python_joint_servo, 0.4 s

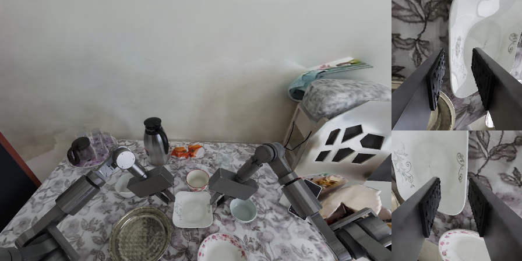R joints 144 -85 -121 -66 53 98 34, 494 -83 87, 0 44 -90, 0 -90 -44, 27. L joints -118 -90 130 -87 -41 88 -46, 516 112 73, -2 -50 -87, 1 -87 50, 25. Torso joints 257. Base. Camera 56 1 798, 80 0 -61, 0 -100 0
right.servo_j([2.515, -1.480, -2.108, -1.157, 0.927, 1.717, 0.595])
right.gripper.move(0.027)
left.servo_j([-2.068, -1.568, 2.263, -1.523, -0.722, 1.544, -0.803])
left.gripper.move(0.025)
torso.move(0.257)
base.move(0.000, 0.000, 0.000)

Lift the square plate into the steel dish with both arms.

right.servo_j([2.496, -1.480, -2.119, -1.137, 0.920, 1.682, 0.575])
right.gripper.move(0.025)
left.servo_j([-2.056, -1.574, 2.267, -1.483, -0.710, 1.508, -0.778])
left.gripper.move(0.023)
